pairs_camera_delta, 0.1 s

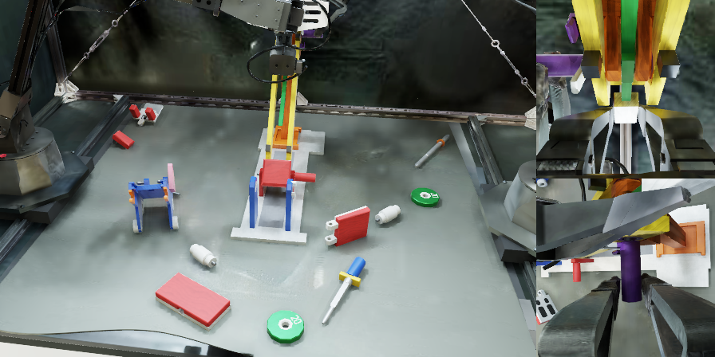R 100 -289 1020, -56 81 20, 11 -17 98, 14. L 47 -344 1030, 11 -34 93, -99 -6 9, 21. Camera 587, 0 -83 -56

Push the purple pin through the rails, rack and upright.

R: position x=-10 y=+0 z=+2 rotation rx=+0.3 ry=-0.5 rz=-0.2 grip=-7 | L: position x=+0 y=-2 z=-1 rotation rx=+0.1 ry=+0.1 rz=-0.1 grip=-21
